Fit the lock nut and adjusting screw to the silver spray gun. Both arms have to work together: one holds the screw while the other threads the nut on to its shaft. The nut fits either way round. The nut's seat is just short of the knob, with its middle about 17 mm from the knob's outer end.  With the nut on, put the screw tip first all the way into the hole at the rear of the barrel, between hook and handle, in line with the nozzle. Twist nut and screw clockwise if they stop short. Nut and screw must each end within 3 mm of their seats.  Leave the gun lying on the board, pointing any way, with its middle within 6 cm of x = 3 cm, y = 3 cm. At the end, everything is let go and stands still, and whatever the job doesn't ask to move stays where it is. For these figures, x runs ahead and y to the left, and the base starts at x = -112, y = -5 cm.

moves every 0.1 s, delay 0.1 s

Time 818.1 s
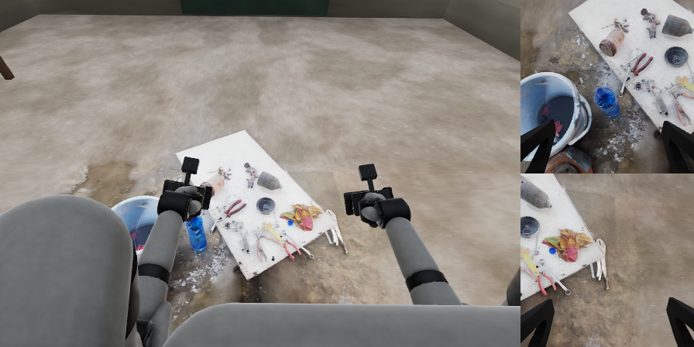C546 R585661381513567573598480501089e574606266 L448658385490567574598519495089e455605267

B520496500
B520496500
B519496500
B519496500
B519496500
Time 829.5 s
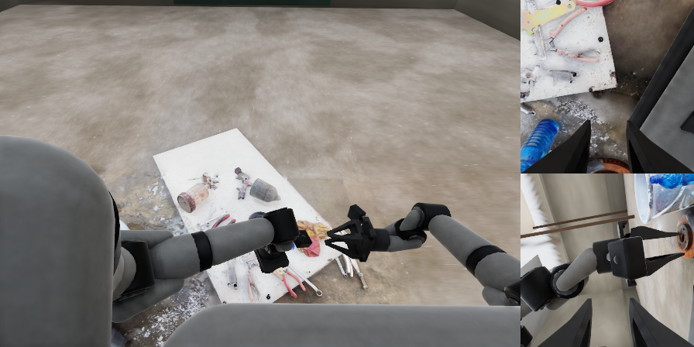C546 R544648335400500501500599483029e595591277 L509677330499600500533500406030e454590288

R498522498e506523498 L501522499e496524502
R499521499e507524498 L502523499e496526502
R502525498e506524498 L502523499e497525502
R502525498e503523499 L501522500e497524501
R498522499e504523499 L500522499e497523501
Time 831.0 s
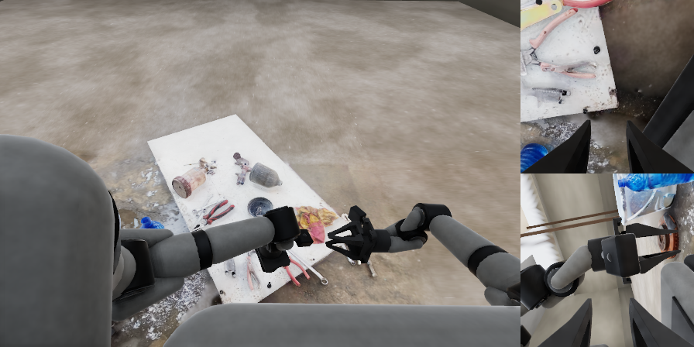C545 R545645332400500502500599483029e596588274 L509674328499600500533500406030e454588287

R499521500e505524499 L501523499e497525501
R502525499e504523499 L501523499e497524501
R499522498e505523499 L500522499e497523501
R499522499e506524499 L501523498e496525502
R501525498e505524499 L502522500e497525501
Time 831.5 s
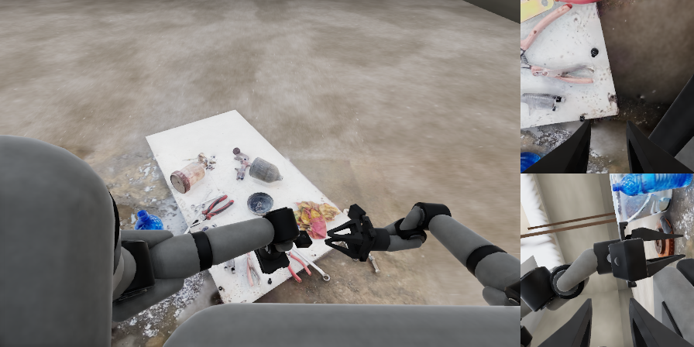C545 R543642334400500501500599484029e594585276 L507672329499600500533500406030e452585287

R499522498e505523499 L501521500e497524502
R499522499e507525498 L502523499e496526502
R501525498e506524499 L502523499e497525502
R500526498e503524499 L500523499e497524501
R499516498e504517499 L500516499e497517501
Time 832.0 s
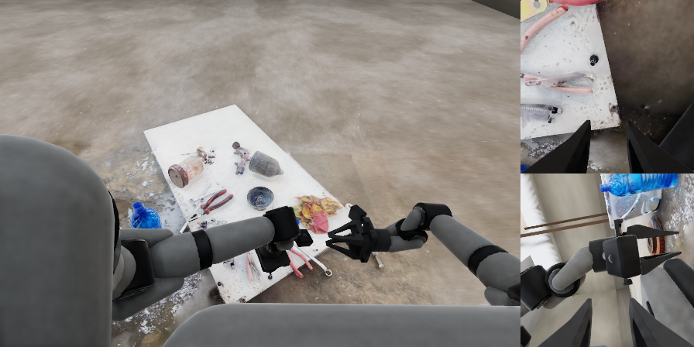C545 R542646334400500501500599483029e593588276 L507675331499600500533500406030e451587288

R499510499e505512499 L501511499e497513501
R499505499e505507499 L501506499e497508501
R499504500e505506499 L500505499e496507501
R499504500e506506499 L500505499e496507502
R499505499e507506499 L501506499e496508502
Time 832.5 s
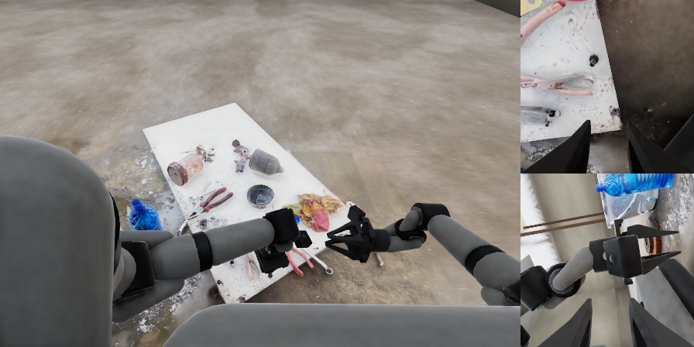C545 R540640337400500500500599484029e592583279 L505670333499600500534500406030e451583290

R500505499e508507498 L502505499e496508502
R502508497e506507498 L502505500e497508502
R502507498e503505499 L499506499e497505500
R501505498e503504499 L499505499e497505500
R500505498e503505499 L500505499e497505500
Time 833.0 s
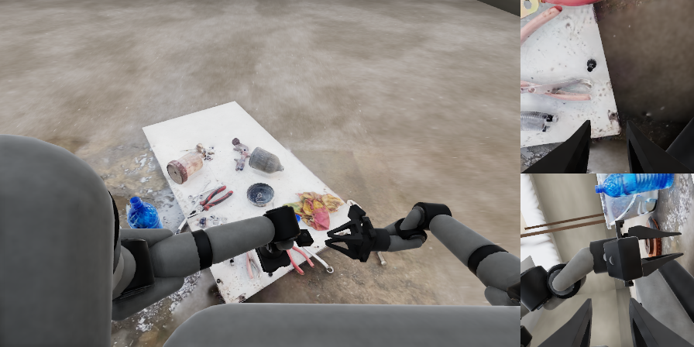C545 R545640336400500500500599483029e598583279 L511669332500600500534500406030e456583289

R499505499e504505499 L499505500e497506501
R499505499e504506499 L499505499e497506501
R499506498e505506498 L500505499e496507501
R500505499e506506498 L501505498e496507502
R500504498e507506498 L501505498e496507502
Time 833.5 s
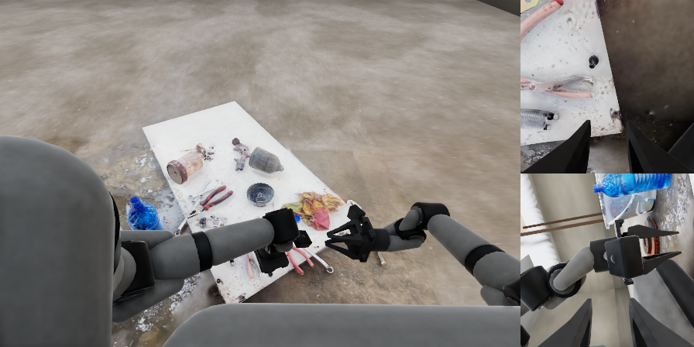C545 R545641336400500500500599484029e597584279 L510671331498600500534500406030e456584289

R500503498e508505498 L503503499e496506503
R499503498e508505498 L503502500e496506503
R499503498e508505498 L503502500e496506503
R499503498e508504498 L503502500e496506503
R499503498e508504498 L501502500e496505503
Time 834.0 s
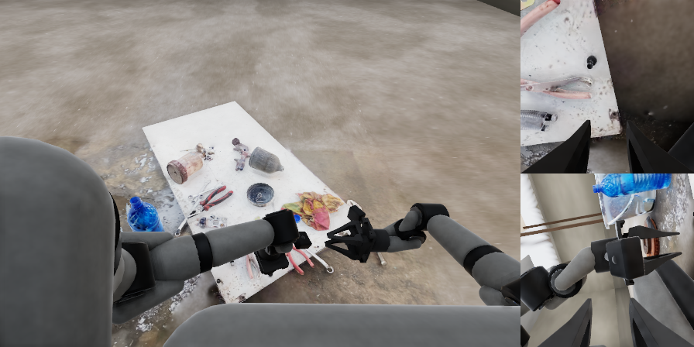C545 R545641336400500500500599484029e596584279 L510671331499600500534500406030e456584288

R500502499e509504498 Le496505503
Re509504498 Le496505504
Re509504498 Le496505504
Re509504498 Le496505504
R500508500e500509499 L500508500e499508500
R500515500e500516499 L500515500e499515500
R498519499e503521498 L500519498e498520501
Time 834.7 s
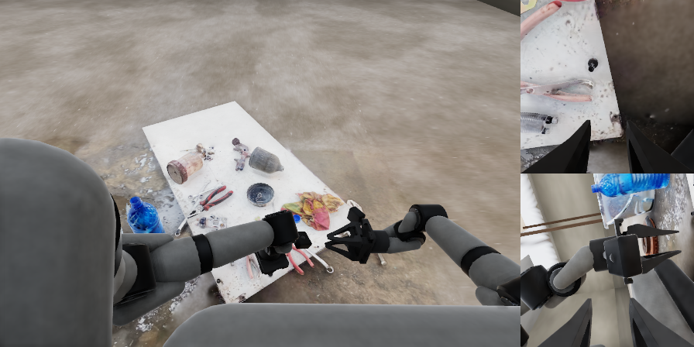C545 R546643336400500500499599484029e595586279 L510673332499600500534501406030e456586288

R500521500e506523498 L501521498e498523502
R502518499e504517499 L501515500e498517501
R500509499e505510498 L499509500e498511502
R499502502e508507498 L502504500e497508503
R503505501e506506499 L501503502e498507503
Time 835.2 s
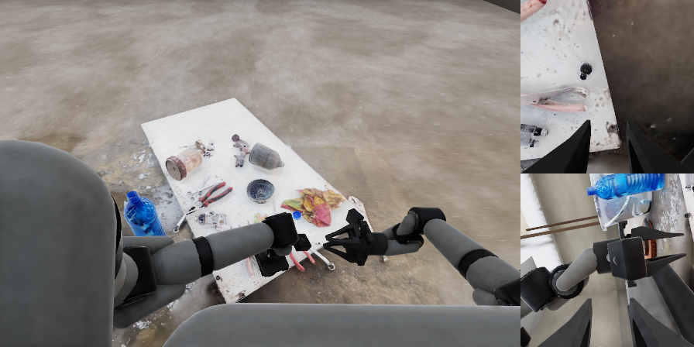C545 R539643332400498502497599483029e589587273 L506674327501600499533499406030e451586284

R503506500e503504500 L498504500e499504501
R502504500e503503500 L498503500e499504501
R502504501e503503500 L498503500e498504501
R500503501e503504500 L498504500e498505501
R500502501e505505499 L498505499e498505501
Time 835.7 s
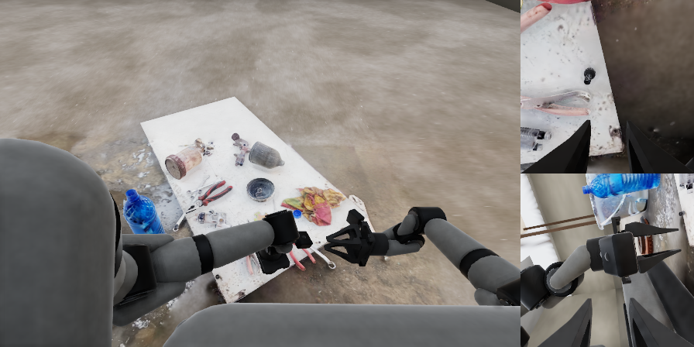C545 R543647332400499500499598482029e593589276 L509676329500600500534500406030e454588285

R501502502e506505499 L499505499e497506502
R501502502e506505499 L500503500e497506503
R500503501e507506499 L501503500e497506503
R501503501e508506498 L501503501e496507503
R501504501e509507498 L501503501e496508503
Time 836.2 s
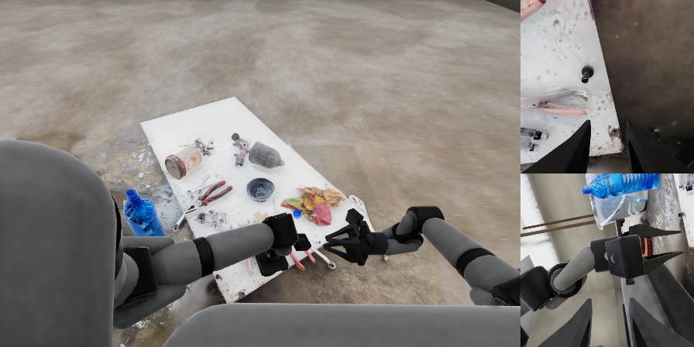C545 R542647334400498501498599483029e592590276 L508678328500600499534499406030e454589285

R504507500e507507499 L501504500e497507503
R503506500e503505499 L497504499e498505501
R502504500e504504499 L498503499e498504501
R500503500e504504499 L498504499e498504501
R500503501e505504499 L498504500e497505502
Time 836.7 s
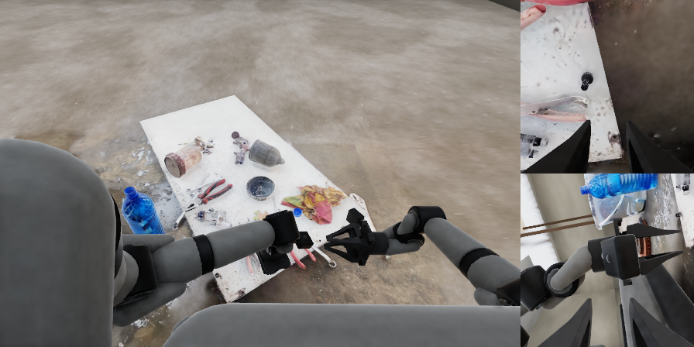C545 R542644333400499500499598483029e592587276 L508673329501600500534500406030e453586285

R501501502e506504499 L497503499e497505502
R501501502e506503499 L498502499e497504502
R501500502e507503499 Le497504503
Re507503499 Le497504502
Re507503498 Le497504502
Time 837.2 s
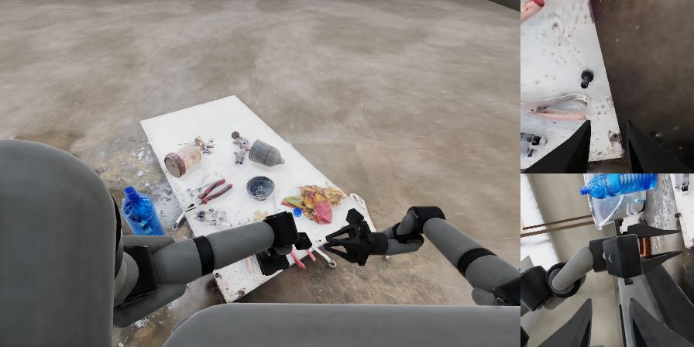C545 R542644333400499500499598483029e591587276 L508674329500600500534500406030e453586285

Re507503498
Re507503498
Re507503498
Re507503498
L502507508
L505513516
L507516519
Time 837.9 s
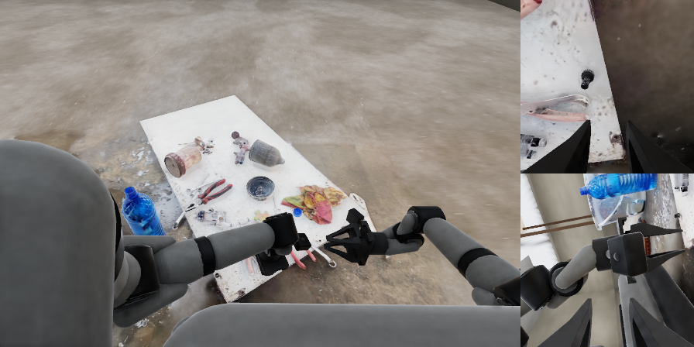C545 R542644333400500500499598483029e592587276 L507678330499600499534499406030e456586286

L509513518
L507511514
L505510508
L504510504
L503509503
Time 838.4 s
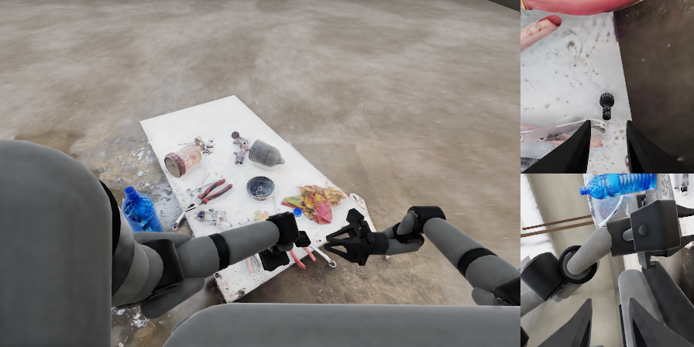C545 R542644333400500500500598483029e592587276 L509683336499600500534500406030e462587288

L502509502
L502506503
L502506503
L503507502
L502507501
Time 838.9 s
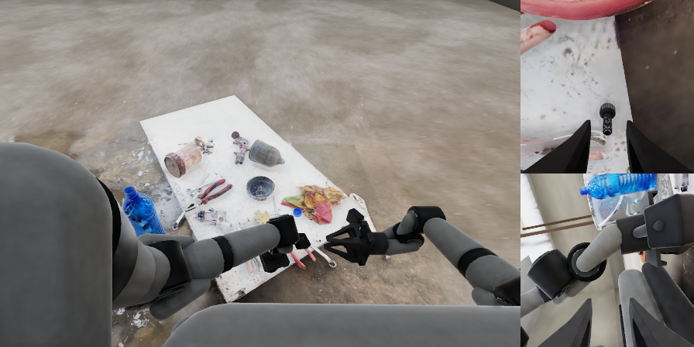C545 R542644333400500500500598483029e591587276 L509687335499600499534499406030e464588287

L502504501
L502501503
L501500504
L501500504
L501500504
L501500503
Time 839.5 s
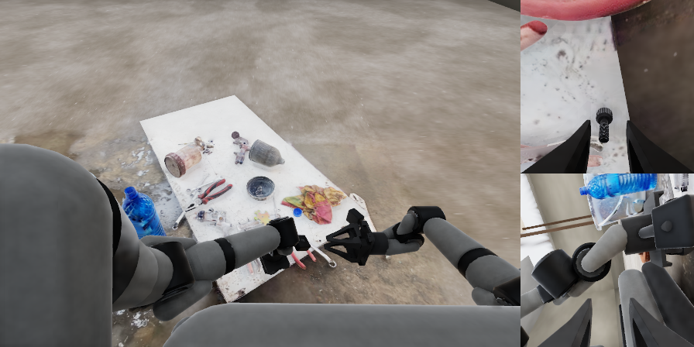C545 R542644333400500500500598483029e591587276 L510688335500600499534499406030e465588287

L501500503
L500500502
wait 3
L501499501
L501498503
L501499502500500500470
L502499501500500500470
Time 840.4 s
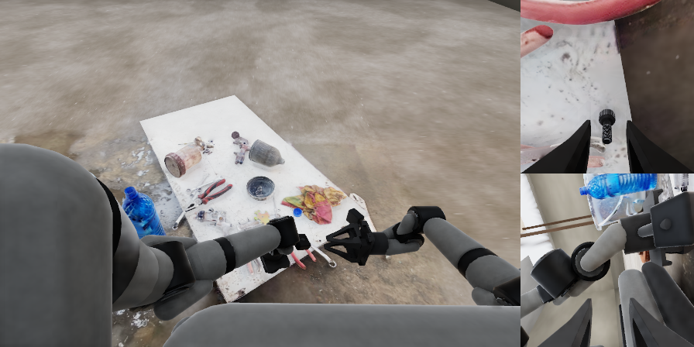C545 R542644333400500500500598483029e591587276 L510687336500600500534500406015e465588287

L501500500500500500484
L500500500500500500495
L500501499500500500495
L499501499500500500495
hold
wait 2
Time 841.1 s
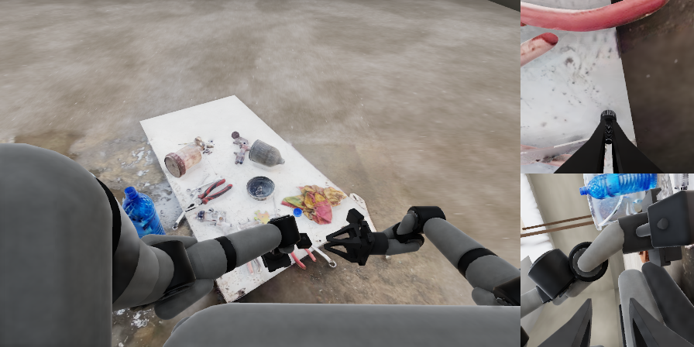C545 R542644333400500500500598483029e591587276 L511687336500600500533500406005e463588287

hold
R495502500 L500487500500500497495
R490502499 L500473500500500493495
R484501500 L497469500500501484495
R480501499e498503499 L493473498500501476495
R478501499e498502500 L486478496499500473495
